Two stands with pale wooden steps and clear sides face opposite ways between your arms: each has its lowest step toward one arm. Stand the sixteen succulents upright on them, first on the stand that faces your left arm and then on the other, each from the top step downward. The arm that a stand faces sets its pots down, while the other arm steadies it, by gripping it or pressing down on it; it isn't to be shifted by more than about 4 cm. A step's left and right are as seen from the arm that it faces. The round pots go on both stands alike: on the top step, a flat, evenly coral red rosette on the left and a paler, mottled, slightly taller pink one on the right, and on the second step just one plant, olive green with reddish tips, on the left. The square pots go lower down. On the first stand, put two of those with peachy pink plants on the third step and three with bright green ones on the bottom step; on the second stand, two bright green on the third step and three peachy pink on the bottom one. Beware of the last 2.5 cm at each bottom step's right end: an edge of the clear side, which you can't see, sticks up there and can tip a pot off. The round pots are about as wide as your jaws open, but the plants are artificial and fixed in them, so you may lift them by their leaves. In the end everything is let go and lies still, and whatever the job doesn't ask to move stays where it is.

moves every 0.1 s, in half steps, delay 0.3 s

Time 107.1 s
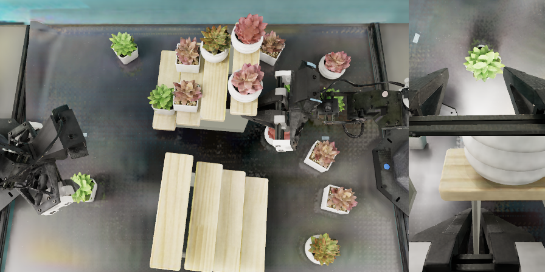C572 R525670314408538506507500600007 L444667280527596513547498412060

L479514487
L482514492
L487512498
L494514503
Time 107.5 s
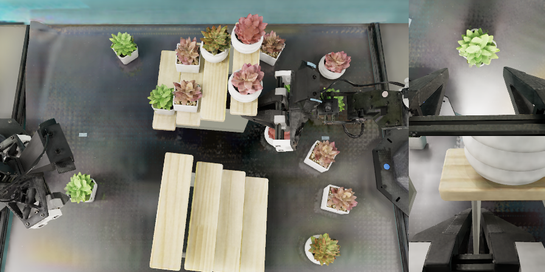C572 R525670314408538506507500600007 L440669276527596513547498412060

L498518507
L500522508
L501522510
L501518510
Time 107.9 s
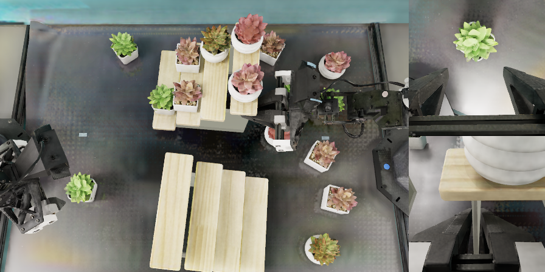C572 R525670314408538506507500600007 L439670275527596512547498412060

L500512511
L498510510
L498508510
L497510511
